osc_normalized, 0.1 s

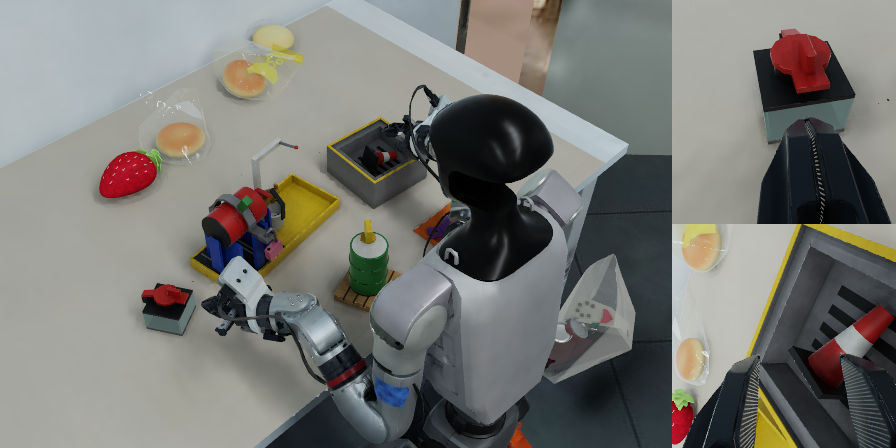R 382 -214 107, 85 -10 -51, -51 -36 -78, 36. L 312 254 76, 87 36 -33, 38 -93 0, 0. Camera -424 649 1089, 52 -47 -72, -67 -74 0

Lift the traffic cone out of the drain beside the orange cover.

[0.002, 0.003, -0.009, 0.052, 0.081, -0.078, 0.16, 0.000, 0.000, 0.000, 0.000, 0.000, 0.000, 1.00]
